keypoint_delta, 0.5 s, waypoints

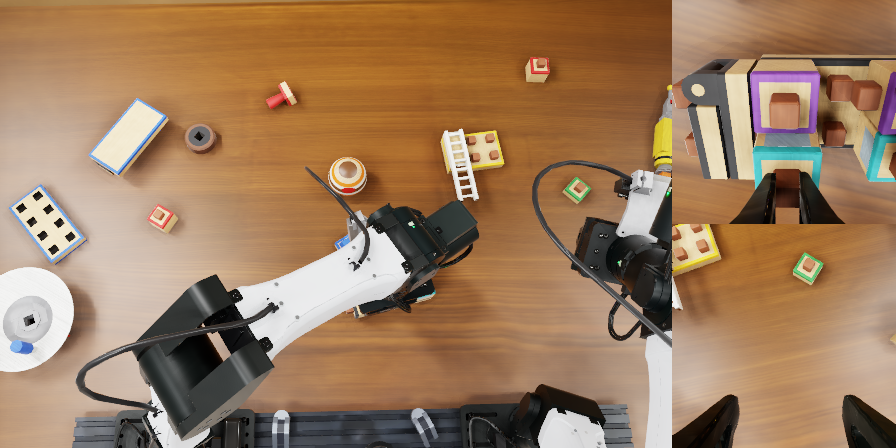R 345 708 207, 11 87 49, 97 1 -22, 53. L 71 826 161, -1 100 -1, 96 1 28, 13. Camera 903, 0 95 31, 100 0 0

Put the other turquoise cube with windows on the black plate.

R500500500496500501505500499 L503508501482500494507499501
